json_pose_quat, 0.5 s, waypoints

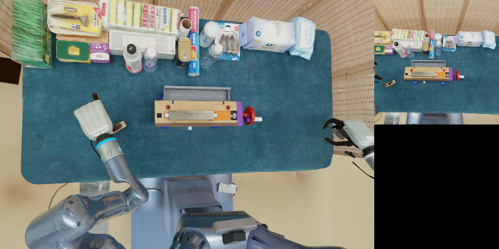R 345 -427 241, -7 57 -82, 99 10 -1, 30, tips -18 96 117, -36 120 140, -40 78 98, -55 78 85, -68 79 71. L 425 373 183, 29 -11 -95, 88 43 21, 95, tips -2 73 141, 11 154 148, 17 79 86, 33 80 75, 51 81 71. Camera 352 246 948, 4 -20 -98, -1 -98 20
{"right": {"position": [0.345, -0.427, 0.241], "rotation": [0.230, -0.640, -0.706, -0.199], "gripper": 0.030, "thumb": [-0.018, 0.096, 0.117], "index": [-0.036, 0.120, 0.140], "middle": [-0.040, 0.078, 0.098], "ring": [-0.055, 0.078, 0.085], "little": [-0.068, 0.079, 0.071]}, "left": {"position": [0.425, 0.373, 0.183], "rotation": [0.153, 0.533, 0.832, 0.029], "gripper": 0.095, "thumb": [-0.002, 0.073, 0.141], "index": [0.011, 0.154, 0.148], "middle": [0.017, 0.079, 0.086], "ring": [0.033, 0.080, 0.075], "little": [0.051, 0.081, 0.071]}}

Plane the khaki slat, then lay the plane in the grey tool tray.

{"right": {"gripper": 0.036, "thumb": [-0.018, 0.096, 0.116]}, "left": {"position": [0.430, 0.362, 0.180], "rotation": [0.073, 0.772, 0.628, 0.057], "gripper": 0.103, "thumb": [-0.002, 0.074, 0.141], "index": [0.011, 0.153, 0.148], "little": [0.051, 0.081, 0.070]}}
